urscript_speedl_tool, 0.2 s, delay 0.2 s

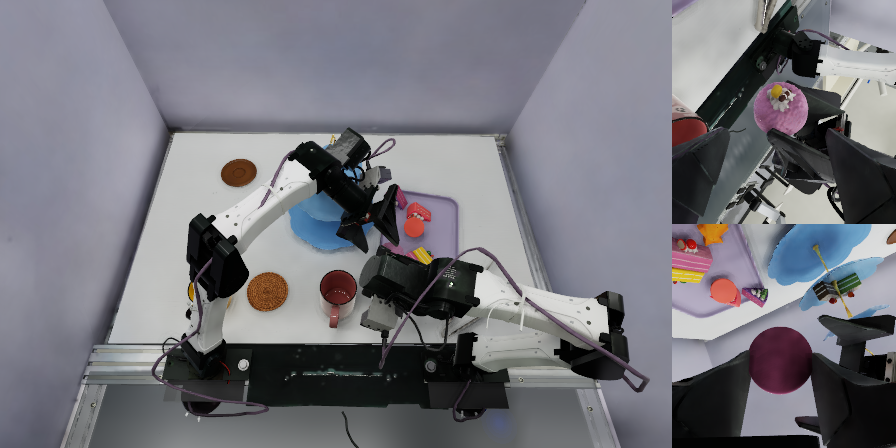R 130 707 346, -19 78 59, -90 -37 21, 52. L 106 686 373, 72 61 -32, 57 -79 -23, 92. Camera 933, 2 86 52, 100 -2 0

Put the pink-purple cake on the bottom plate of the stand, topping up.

speedl(in_tool([0.000, 0.000, 0.000, 0.00, 0.00, 0.00]), a=5) # right
rq_move(221) # right
speedl(in_tool([0.004, 0.003, 0.044, 0.01, 0.01, 0.03]), a=5) # left
rq_move(0) # left
